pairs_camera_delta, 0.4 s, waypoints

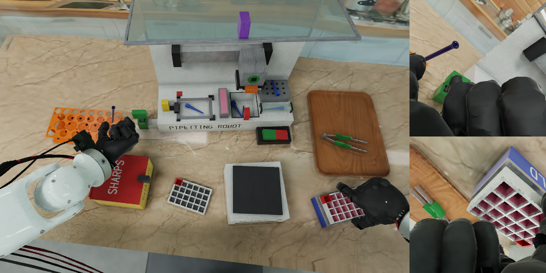R 394 171 717, -10 43 90, 25 88 -39, 62, tips -46 -93 189, -28 -183 208, -24 -119 108, -11 -113 98, 0 -120 88. L -235 -41 726, -42 -73 54, 89 -22 40, 37, tips -48 129 201, -38 170 196, -32 128 106, -16 126 95, -5 130 83. Camera 777, 1 -41 -91

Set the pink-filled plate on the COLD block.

R: position x=-2 y=+2 z=+6 rotation rx=+0.0 ry=-0.1 rz=+0.0 grip=+29 thumb thumb_x=-21 thumb_y=+7 thumb_z=-7 index index_x=-25 index_y=-27 index_z=-6 ring ring_x=+0 ring_y=+0 ring_z=+0 | L: rotation rx=+0.0 ry=+0.0 rz=-0.1 grip=-1 thumb thumb_x=+0 thumb_y=+0 thumb_z=+0 index index_x=+0 index_y=+0 index_z=+0
